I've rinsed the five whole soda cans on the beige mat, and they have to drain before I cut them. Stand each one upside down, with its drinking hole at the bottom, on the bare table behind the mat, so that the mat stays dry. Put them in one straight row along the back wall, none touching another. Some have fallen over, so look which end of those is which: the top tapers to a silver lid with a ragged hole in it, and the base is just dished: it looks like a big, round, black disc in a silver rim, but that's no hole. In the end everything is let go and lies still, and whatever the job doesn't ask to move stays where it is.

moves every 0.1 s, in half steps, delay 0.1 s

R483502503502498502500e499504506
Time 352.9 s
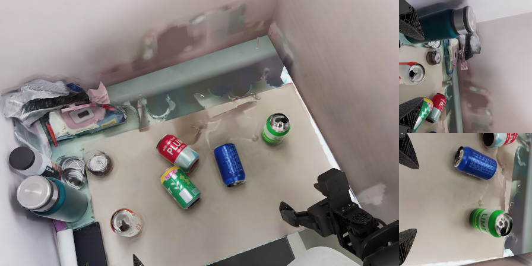C572 R563735286473584548589502545093e609681188 L454704250483531593598502517093e489644116

R434508511502492509500e493516523
R372514517503486517500e488532551
R325512518503480523500e482540570
R305508505502478523500e477542583
R308504492500480520500e475538591
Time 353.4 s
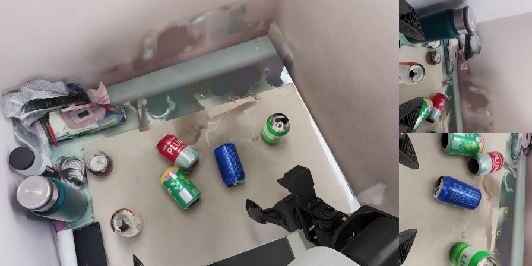C572 R531737289456577545582514555093e606687198 L454704250483531593598502517093e489644116

R327504479497480516500e478530589
R363510470496484509500e479522582
R403510474497488505500e485514564
R447510481496492501500e490508541
R481504494e494504519
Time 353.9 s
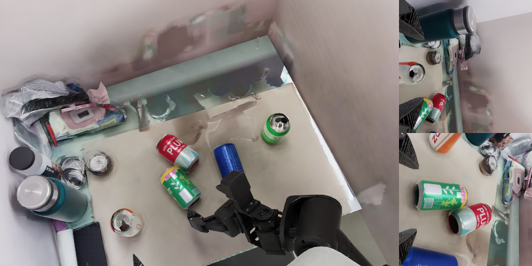C572 R500739282444575537573523564093e602692214 L454704250483531593598502517093e489644116

R496502501
hold
hold
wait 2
R494508507
R488518510
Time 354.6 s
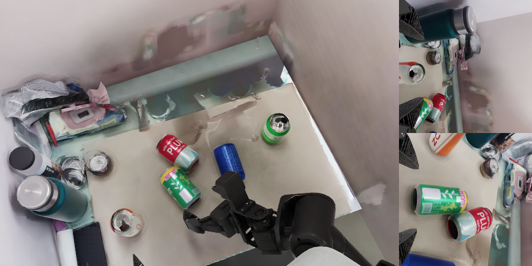C572 R499740283445575537573523564093e602693217 L454704250483531593598502517093e489644116

R483522511
R487516505e505500526
R487514505e508500530
R488520510
R484522509
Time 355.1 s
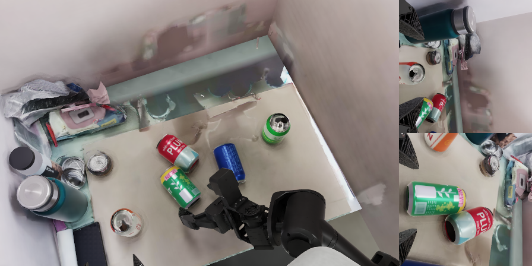C572 R495744285445575537573523564093e601693222 L454704250483531593598502517093e489644116

R482522511
R487512505
R489512506e505498527
R484518509e504498531
R486526509
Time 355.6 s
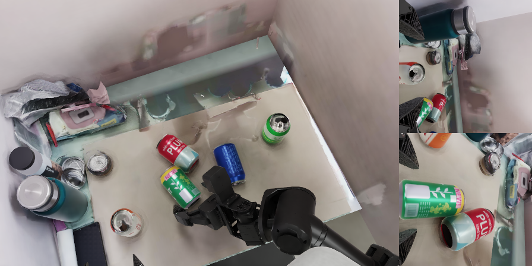C572 R492749288445574537574523564093e600693226 L454704250483531593598502517093e489644116

R484522509
R489512506
R491508504
R489510504e502498523
R491508502500500500460e503498523
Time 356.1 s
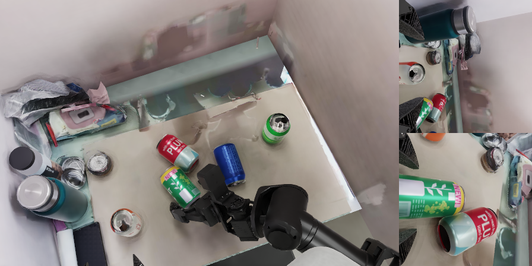C572 R489753289444574537573524564093e599693229 L454704250483531593598502517093e489644116

R500504502500498498460
R498500500500500500460
R500500500500500500470
R500500498500500500484
R500500498500500500484
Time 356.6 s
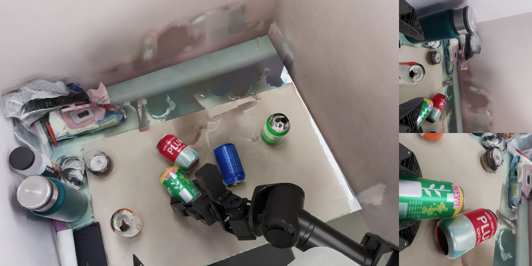C572 R489753290445575537573523564061e599693231 L454704250483531593598502517093e489644116

R500500498500500500484
R500488498
R500476498
R498476500
R498476500
R498472498e505498515
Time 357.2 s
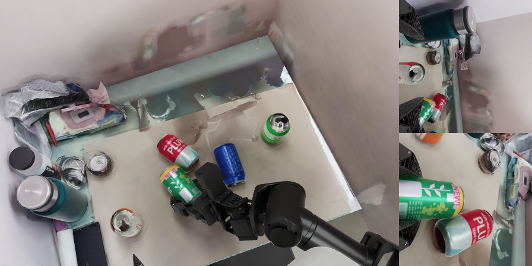C572 R489749290445575537573522564061e599693232 L454704250483531593598502517093e489644116

R498466500e507496518
R499466504
R498466502
R497466504
R495466503
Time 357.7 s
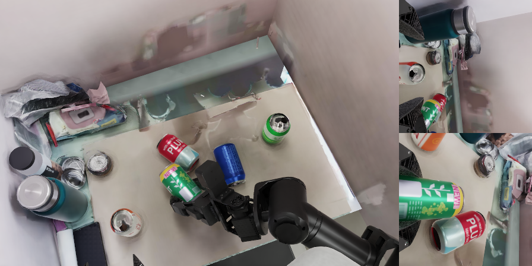C572 R489742289445575537573522564061e600692234 L454704250483531593598502517093e489644116

R495470503e502496519
R497482504e505496517
R499494504
hold
hold
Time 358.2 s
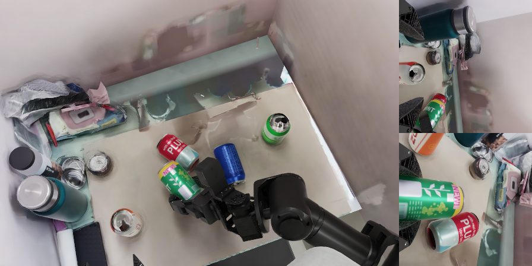C572 R489738290445575537573523564061e600692236 L454704250483531593598502517093e489644116

R497498504e498500502
R493494513504500503490e498500502
R491488527507500506490e498500502
R486480538511502508490e498500502
R483474552516502511490e497500504
R480466559520500512490e495500505
R479460563522498513490e495500505
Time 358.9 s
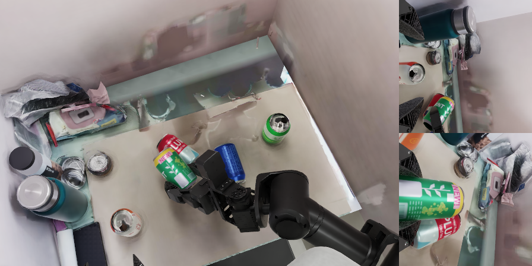C572 R485733301439565546572520567061e599692237 L454704250483531593598502517093e489644116

R476450569526496513490e493500507
R478442569530494512490e493500507
R477434565532490513490e493500507
R476428558534488511490e493500507
R477426552539484508490e493500507
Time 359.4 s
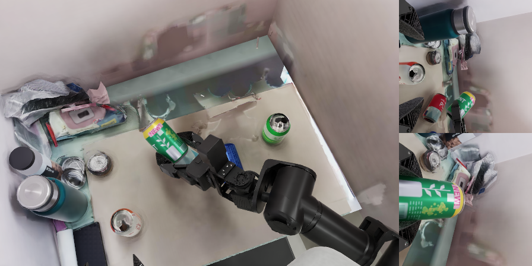C572 R479717317429542556564508576061e598692238 L454704250483531593598502517093e489644116

R476426538540480504490e493500507
R478432526539478500490e492500509
R476434516540476496490e492500509
R478446506540474492490e492500509
R481458494539472488490e494500507
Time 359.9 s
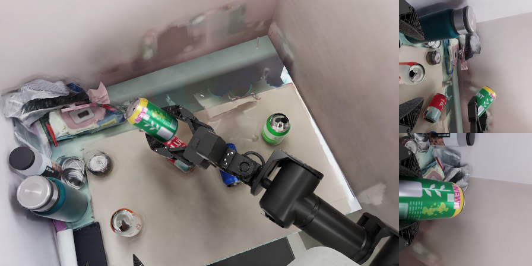C572 R472699323417523550545476586061e596692240 L454704250483531593598502517093e489644116

R484474489537474481490e494500507
R487484485535474479490e493500507
R489496482531476478490e493500507
R497510485527480477490e495500505
R499514485523480476490e495500505
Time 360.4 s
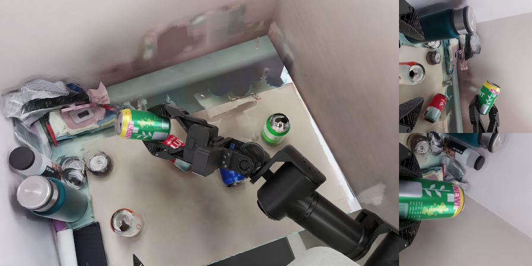C572 R469696318411527537516443580062e595692241 L454704250483531593598502517093e489644116

R502518488519482475490e495500505
R506518493517488479490e495500505
R505516495514490482490e497500504
R505514495511492486490e498500502
R502506500506496493490e498500502
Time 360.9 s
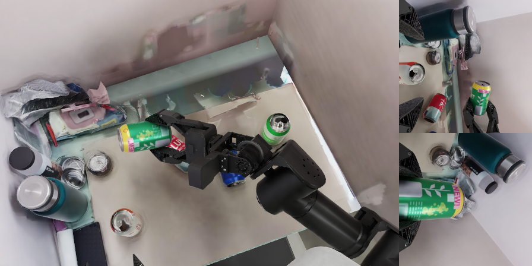C572 R470701315413539531495431572062e594692242 L454704250483531593598502517093e489644116

Re498500500
hold
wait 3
R503500505502500498490e500500500
R505504513507500495490e499500504
R511508527515500489490e498498508
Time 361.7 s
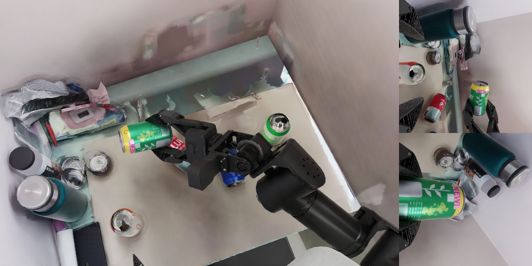C572 R471702316414540531493429570062e594691243 L454704250483531593598502517093e489644116

R519512538522500482490e497496514
R525514550529498477490e498496518
R533522560532496472490e498494522
R543530572536498464490e497492524
R551536580537498459490e496492528
